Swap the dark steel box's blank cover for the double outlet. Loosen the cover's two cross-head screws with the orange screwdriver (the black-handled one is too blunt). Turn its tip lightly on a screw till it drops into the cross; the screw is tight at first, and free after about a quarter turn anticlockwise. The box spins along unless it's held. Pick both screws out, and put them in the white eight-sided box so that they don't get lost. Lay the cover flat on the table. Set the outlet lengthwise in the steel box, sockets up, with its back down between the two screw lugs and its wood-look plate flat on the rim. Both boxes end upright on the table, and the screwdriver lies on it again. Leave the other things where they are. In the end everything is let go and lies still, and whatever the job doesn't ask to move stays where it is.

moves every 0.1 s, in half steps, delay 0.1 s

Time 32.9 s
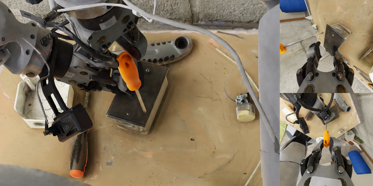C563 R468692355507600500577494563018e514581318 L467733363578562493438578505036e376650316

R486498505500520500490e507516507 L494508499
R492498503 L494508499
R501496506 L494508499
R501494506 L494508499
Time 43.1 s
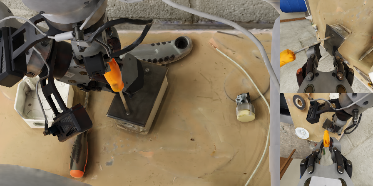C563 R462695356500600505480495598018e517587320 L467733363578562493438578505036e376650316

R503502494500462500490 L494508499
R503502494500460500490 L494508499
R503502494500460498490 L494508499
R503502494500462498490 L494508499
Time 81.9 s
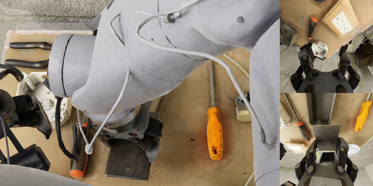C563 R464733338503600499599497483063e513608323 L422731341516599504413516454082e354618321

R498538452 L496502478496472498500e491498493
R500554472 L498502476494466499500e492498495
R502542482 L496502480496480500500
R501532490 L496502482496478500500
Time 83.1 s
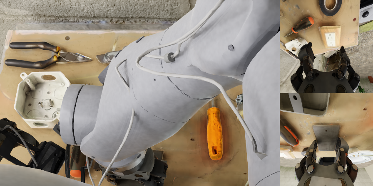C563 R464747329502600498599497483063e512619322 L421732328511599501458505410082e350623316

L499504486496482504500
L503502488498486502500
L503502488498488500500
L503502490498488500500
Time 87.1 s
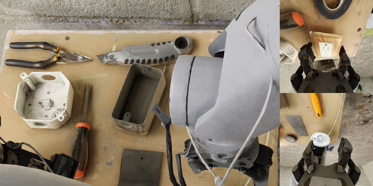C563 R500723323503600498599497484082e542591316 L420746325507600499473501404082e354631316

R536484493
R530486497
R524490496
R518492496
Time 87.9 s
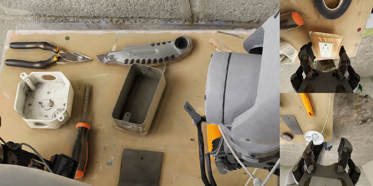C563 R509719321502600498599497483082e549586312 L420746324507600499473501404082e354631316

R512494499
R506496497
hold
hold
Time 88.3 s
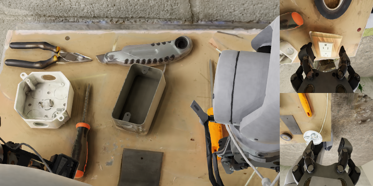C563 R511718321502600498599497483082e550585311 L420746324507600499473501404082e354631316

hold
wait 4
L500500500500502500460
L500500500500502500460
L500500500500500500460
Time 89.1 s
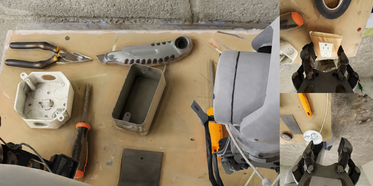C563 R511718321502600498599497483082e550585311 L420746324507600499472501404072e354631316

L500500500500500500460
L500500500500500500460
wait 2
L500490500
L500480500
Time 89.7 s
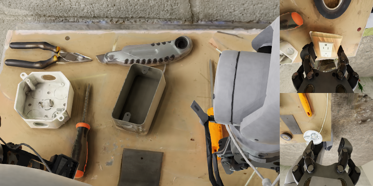C563 R511718321502600498599497483082e550585311 L420746324507600499472501404072e354630316

L502456500
L502438502
L511438511502508498490
L518448517502514498490
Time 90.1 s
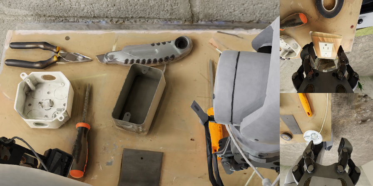C563 R511718321502600498599497483082e550585311 L420737324507600499471501404072e352627316

L528468526502524500490
L537484531502532500490
L545494536504536500490
L544496538504538502490e542508526
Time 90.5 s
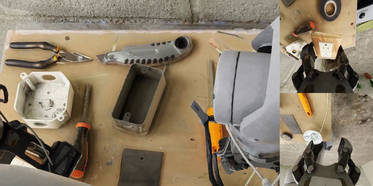C563 R511718321502600498599497483082e550585311 L425732328507600498454501411072e355624320

L543498536502538502490e545506528
L547498536502536500490
L545498536504536500490
L543498534504536500490
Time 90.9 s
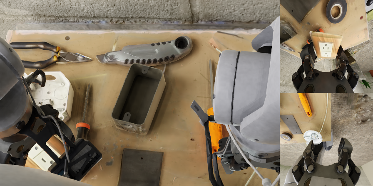C563 R511718321502600498599497483082e550585311 L432731334505600498434502425072e363625324

L541498534502538502490e561472535
L543498534502538502490e570464538
L540496541504538502490
L540496539504538502490
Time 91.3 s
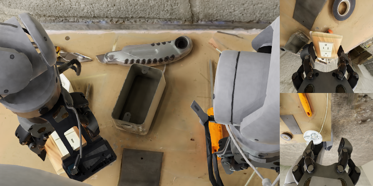C563 R511718321502600498599497483082e550585311 L441731341505600498414503448072e376621331

L539498537504536502490
L541498534504536502490e582456523
L539498535504538502490e590448520
L536494543506540503490
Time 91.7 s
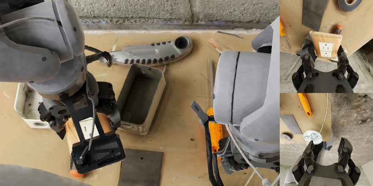C563 R511718321502600498599497483082e550585311 L448731347505600497404504473072e389616335

L536496541504538504490
L540498539504538504490
L539498537504536502490e576480495
L535496531504530502490e566484492
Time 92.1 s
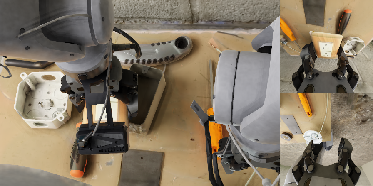C563 R511718321502600498599497483082e550585311 L456730355503600498400503500072e403611336

L522496526504524504490
L520498520502520502490
L518500517502516500490
L517500515502514500490
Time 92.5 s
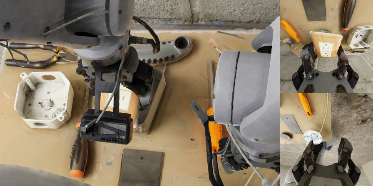C563 R511718321502600498599497483082e550585311 L460730360502600499401502517072e413609335

L515500511502512502490
L513500511502512502490
L508500505500508500490
L508500505500506500490
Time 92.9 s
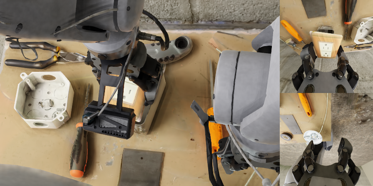C563 R511718321502600498599497483082e550585311 L462730362501600500403501525072e416609334

L513500507500508500490
L512500505500508500490
L506502503
L502502500e494506501
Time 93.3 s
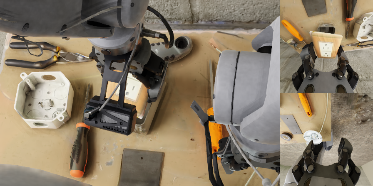C563 R511718321502600498599497483082e550585311 L464730363501600500404501529072e418610333

Le492506503
hold
hold
hold
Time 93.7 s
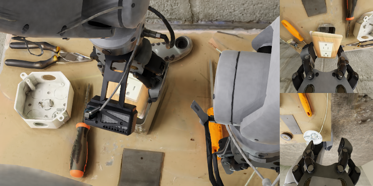C563 R511718321502600498599497483082e550585311 L464730363501600500404501529072e418611333

hold
hold
hold
hold
hold
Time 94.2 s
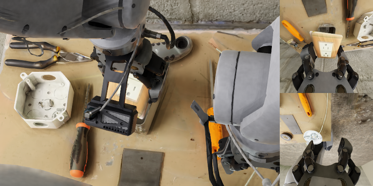C563 R511718321502600498599497483082e550585311 L464730363502600500404501529072e418611333

L498512502
L498524502
L498532500
L502530498
L502526500
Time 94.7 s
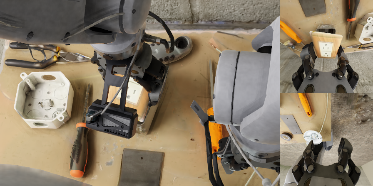C563 R511718321502600498599497483082e550585311 L464734364501600500404501529072e418615332

L502520500
L502516500
L502510500
L502510500e494516499
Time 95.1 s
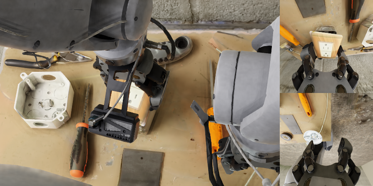C563 R511718321502600498599497483082e550585311 L463738364501600500404501529072e419619331

L502512500e494520497
L502512498
L500508500
L500506502
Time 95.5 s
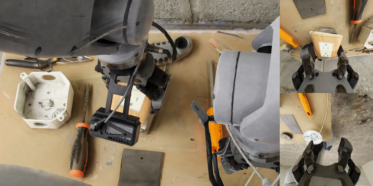C563 R511718321502600498599497483082e550585311 L464740364501600500404501529072e419621331

L502504502
hold
hold
hold
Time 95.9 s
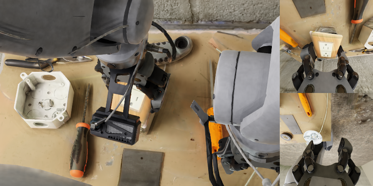C563 R511718321502600498599497483082e550585311 L464741364501600500404501529072e419622330

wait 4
L500500498500500500517
L500500498500500500517
L500500498500500500515
hold
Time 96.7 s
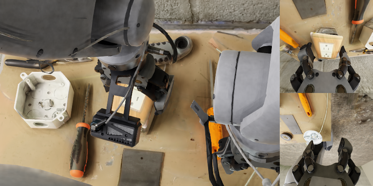C563 R511718321502600498599497483082e550585311 L464741363501600500404501529085e419622330

hold
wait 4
L500490500
L500482500
L498462502
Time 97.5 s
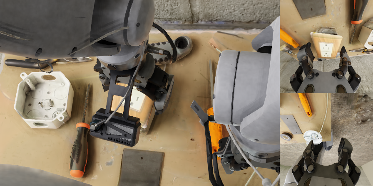C563 R511718321502600498599497483082e550585311 L464740363501600500404501529087e418620331

L496446502
L476436504
L456436504
L440448505
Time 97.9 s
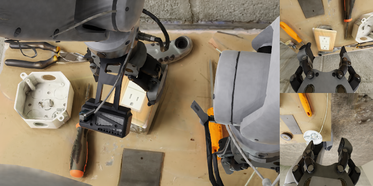C563 R511718321502600498599497483082e550585311 L460730363501600500404501529087e413611334

L438456503
L438464500
L462478501e458480504
L468482503e464486501
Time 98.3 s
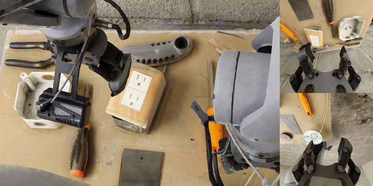C563 R511718321502600498599497483082e550585311 L449721364501600500404501529087e402601336

L470482497
L464480501
L470482503
L476486502
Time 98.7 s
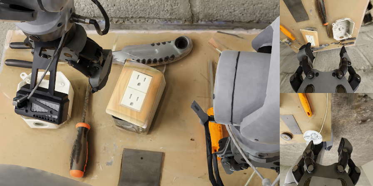C563 R511718321502600498599497483082e550585311 L442718364501600500404501529087e395598336

L482490500
L486494499
L486494501
L486494501
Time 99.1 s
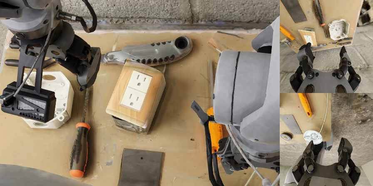C563 R511718321502600498599497483082e550585311 L439716364501600500404501529087e393596336

L486492501
L486492501
L492496501
hold
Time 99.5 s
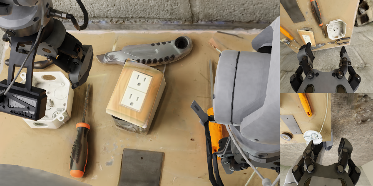C563 R511718321502600498599497483082e550585311 L436714364501600500404501529087e390594336

hold
hold
hold
hold
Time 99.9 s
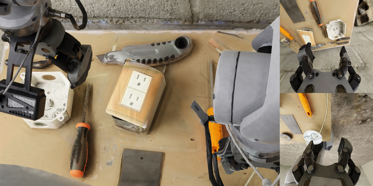C563 R511718321502600498599497483082e550585311 L436714364501600500404501529087e390594336

hold
hold
hold
hold
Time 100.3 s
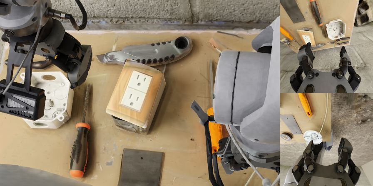C563 R511718321502600498599497483082e550585311 L436714364501600500404501529087e390594336

hold
hold
hold
hold
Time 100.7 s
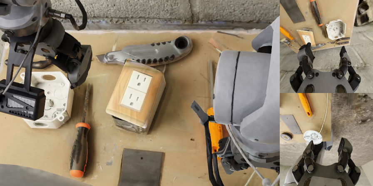C563 R511718321502600498599497483082e550585311 L436714364501600500404501529087e390594336

done
